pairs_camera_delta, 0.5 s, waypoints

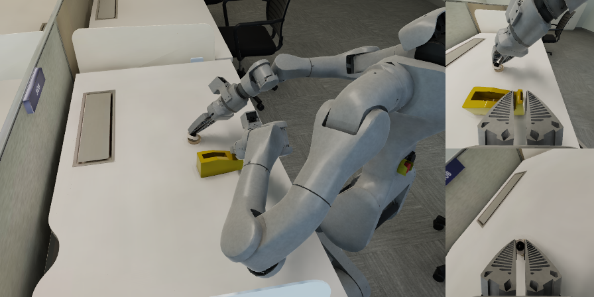R -103 -67 1384, -69 49 53, 58 -7 81, 22. L 52 2 1267, -23 8 97, 95 -19 24, 33. Camera 860, 0 -78 -63

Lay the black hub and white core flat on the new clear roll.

R: position x=-6 y=-2 z=-2 rotation rx=+20.1 ry=-11.0 rz=-23.4 grip=-5 | L: position x=+0 y=+0 z=+0 rotation rx=-0.1 ry=+0.1 rz=-0.1 grip=+1
